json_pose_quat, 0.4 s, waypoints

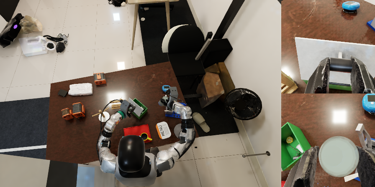R 397 -201 197, 67 33 -67, 13 -93 -34, 45. L 370 25 152, 65 -64 -41, -70 -71 0, 28. Camera -32 -31 1135, 46 0 -89, -3 -100 -1
{"right": {"position": [0.397, -0.201, 0.197], "rotation": [0.183, -0.913, 0.003, -0.366], "gripper": 0.045}, "left": {"position": [0.370, 0.025, 0.152], "rotation": [0.205, 0.777, -0.321, 0.501], "gripper": 0.028}}

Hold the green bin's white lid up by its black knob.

{"right": {"position": [0.407, -0.273, 0.177], "rotation": [0.066, -0.929, 0.044, -0.361], "gripper": 0.030}, "left": {"gripper": 0.021}}
